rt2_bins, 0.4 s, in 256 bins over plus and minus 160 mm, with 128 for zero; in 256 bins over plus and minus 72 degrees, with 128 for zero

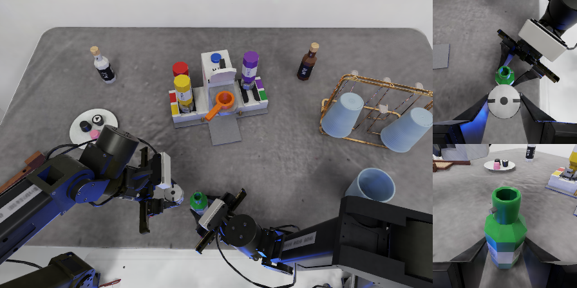R 180 49 42, 57 70 -43, 78 -62 1, 40. L 175 100 145, 7 -60 -80, -99 -12 0, 39. Camera -1 -3 726, 46 2 -89, 2 -100 -1

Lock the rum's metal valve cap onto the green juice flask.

0 128 128 128 128 128 128 255 130 114 126 128 128 128 255
